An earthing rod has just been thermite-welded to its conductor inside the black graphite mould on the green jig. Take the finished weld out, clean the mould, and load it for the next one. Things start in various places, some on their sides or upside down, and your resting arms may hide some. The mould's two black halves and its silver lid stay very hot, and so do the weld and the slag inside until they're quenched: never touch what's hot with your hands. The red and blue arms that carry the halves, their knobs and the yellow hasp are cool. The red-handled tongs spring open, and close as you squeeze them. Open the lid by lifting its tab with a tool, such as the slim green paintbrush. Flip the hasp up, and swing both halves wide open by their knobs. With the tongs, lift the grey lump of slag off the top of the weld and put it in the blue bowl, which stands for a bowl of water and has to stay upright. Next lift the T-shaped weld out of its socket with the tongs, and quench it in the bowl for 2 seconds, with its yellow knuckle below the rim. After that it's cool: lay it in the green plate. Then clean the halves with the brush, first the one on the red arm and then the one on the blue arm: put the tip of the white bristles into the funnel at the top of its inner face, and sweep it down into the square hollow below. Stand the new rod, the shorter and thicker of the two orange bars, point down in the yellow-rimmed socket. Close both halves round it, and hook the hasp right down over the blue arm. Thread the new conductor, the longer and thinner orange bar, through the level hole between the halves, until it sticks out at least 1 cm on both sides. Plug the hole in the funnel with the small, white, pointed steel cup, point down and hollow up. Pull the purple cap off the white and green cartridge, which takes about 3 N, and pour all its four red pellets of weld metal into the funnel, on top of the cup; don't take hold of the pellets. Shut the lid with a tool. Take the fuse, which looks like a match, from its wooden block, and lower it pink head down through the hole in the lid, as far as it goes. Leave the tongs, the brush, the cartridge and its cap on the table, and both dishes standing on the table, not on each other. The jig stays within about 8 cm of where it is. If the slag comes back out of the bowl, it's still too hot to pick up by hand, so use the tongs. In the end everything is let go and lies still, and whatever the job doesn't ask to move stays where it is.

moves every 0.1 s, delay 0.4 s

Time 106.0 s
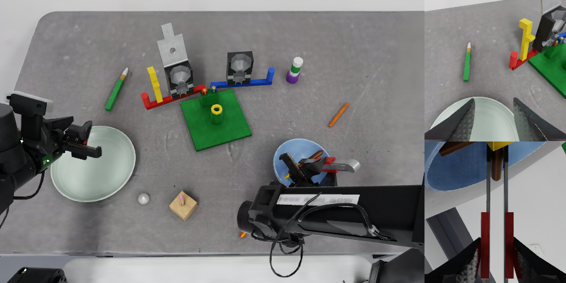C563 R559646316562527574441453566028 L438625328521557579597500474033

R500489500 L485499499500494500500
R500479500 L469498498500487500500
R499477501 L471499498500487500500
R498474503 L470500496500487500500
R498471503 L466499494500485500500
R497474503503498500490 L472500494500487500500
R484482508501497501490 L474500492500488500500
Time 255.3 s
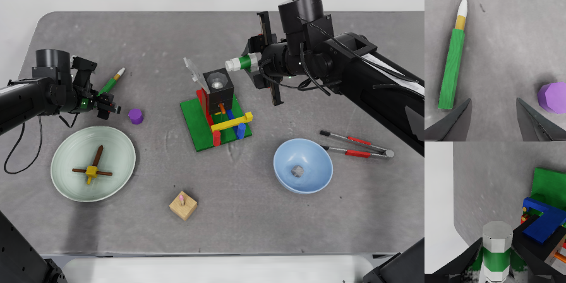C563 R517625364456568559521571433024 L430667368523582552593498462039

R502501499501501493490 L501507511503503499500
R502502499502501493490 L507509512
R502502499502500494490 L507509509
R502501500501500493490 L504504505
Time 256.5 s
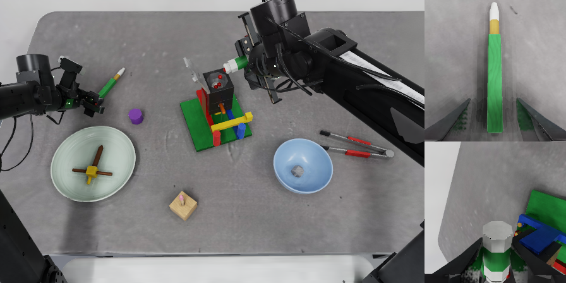C563 R516625364474571565539569439024 L421674376529577557589501454039

R500499498504501486490
R500499498504501484490
R501499499504501484490
R501499499504501484490
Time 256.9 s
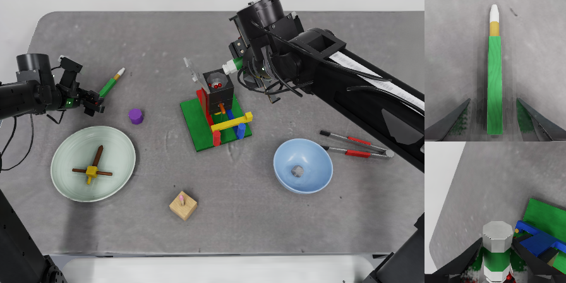C563 R515624364482571568546567442024 L421674377529577557589501454039

R501499498504501484490
R500499498504501484490
R501499498504501484490
R503500498503501489490
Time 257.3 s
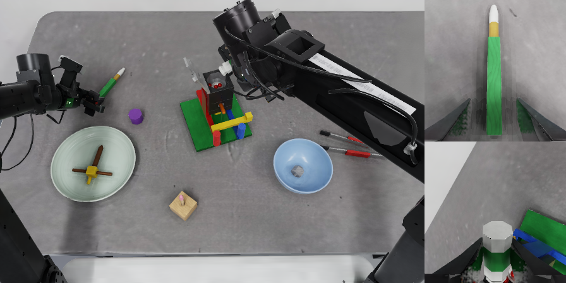C563 R513623363494569572557561446024 L422674377529577557589501454039

R504501499501501494490
R505501500500501497490
R504501500
R504502500
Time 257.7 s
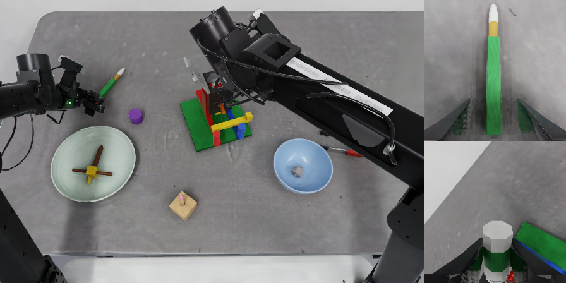C563 R512622363505565576567554449024 L422674377529577557589500454039

R504502500
R504502500
R504502500
R504502500
R503501499
R503501500
hold
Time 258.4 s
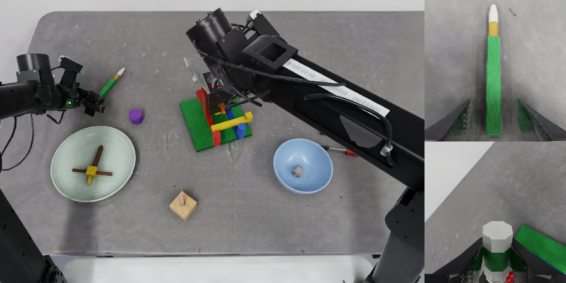C563 R512622363507564576569552450024 L422674377529577557589500454039

hold
hold
hold
R506490501 L501503502
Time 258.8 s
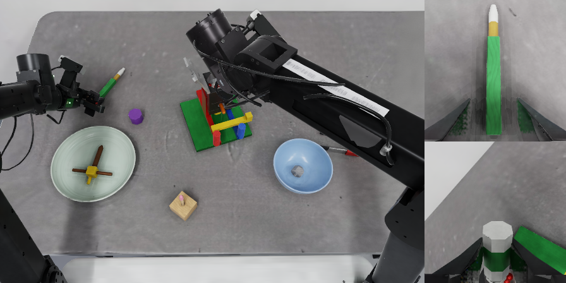C563 R513622362508564576569551449024 L422674377529577557589500454039

R512480503 L502506504
R519492508494500499490 L502507505
R524511511489500499490 L501505506
R521523509487499498490 L500503506
R518528506486498499490 L499502504
R517528505486498500490 L499500503
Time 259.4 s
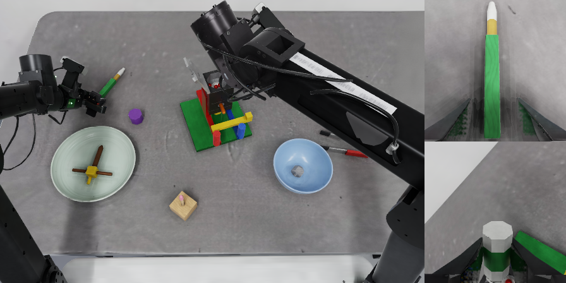C563 R516618364509565576569550448024 L422676377530577556588500453039

R520530505485499500490 L498500502
R512520502490499501490 L498500501
R511519500490499502490 L498500501500500501462
R515522501489500503490 L498500501500500501462
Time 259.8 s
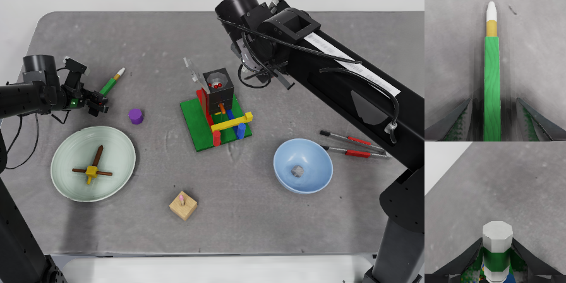C563 R525626368512575565570540441024 L423677378530577556588500453039

R522529502486501502490 L498501500500500501476
R523529499485501503490 L498491499500500501488
R521528497485501505490 L499481499500500501487
R520525496486501505490 L498476500501500501488
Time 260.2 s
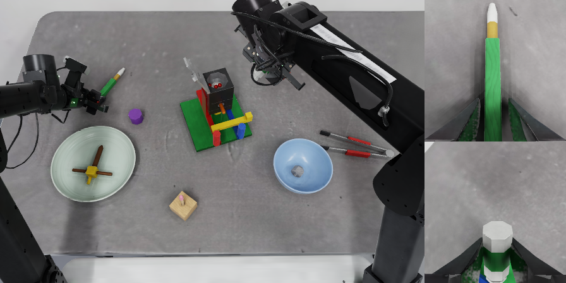C563 R532635370512584554570531435024 L423677379530577556588500453019

R521525495486501506490 L504470498501498501490
R521525494485502507490 L510468493499496501490
R518522494487502507490 L512471493499496501490
R516519492488502507490 L514475489499494501490
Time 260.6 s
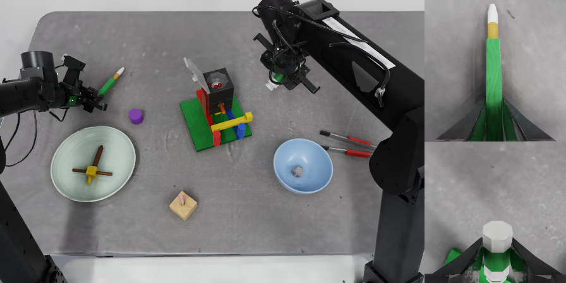C563 R542646371512592537567520428024 L423673378530577556588499453013

R514517492489502508490 L516477484499492501490
R516518491488503508490 L521476482499491501490
R510512493491502506490 L513484488499493501490
R509510493492502506490 L510486485500492501490
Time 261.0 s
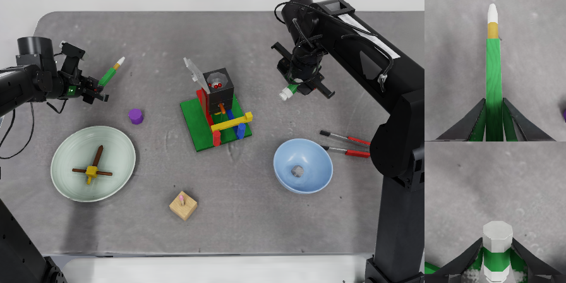C563 R552655369507598521563512423024 L427662376528578556590500456013

R510511492491503508490 L511483479500491500490
R515515490489504510490 L516477477501490500490
R511511491492503507490 L510483486501493500490
R506510492493503507490 L509487484501493500490
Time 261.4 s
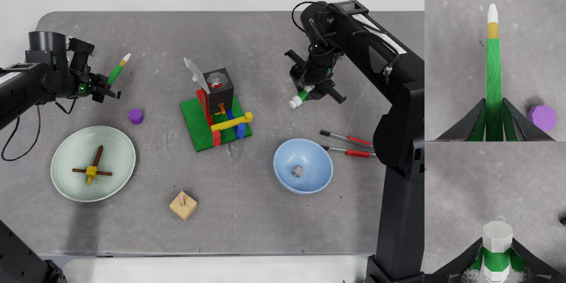C563 R558660367500600508560507420024 L435654371523578557593500463013

R505512492493503508490 L513485479500492500490
R510516490491504509490 L519479476501492500490
R508510492494503506490 L511485485502493500490
R500508494496502504490 L509489484500493501490
